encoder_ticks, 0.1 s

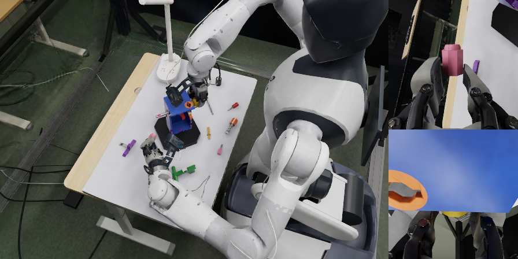R joints 37 -86 -35 -90 49 20 68, 369 10 231, 1 1 -100, 70 -71 0, 40. L joints 80 -39 -62 -92 107 -16 30, 488 200 157, 59 -78 -22, -54 -18 -82, 25. Camera 110 743 1244, 19 -51 -84, -94 -35 0
2464,1069,1655,1027,2605,2279,2819,40,2962,1603,1341,1000,3270,1864,2386,25

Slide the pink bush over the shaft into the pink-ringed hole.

2464,1069,1655,1027,2605,2279,2819,36,2907,1577,1371,1077,3342,1927,2505,0
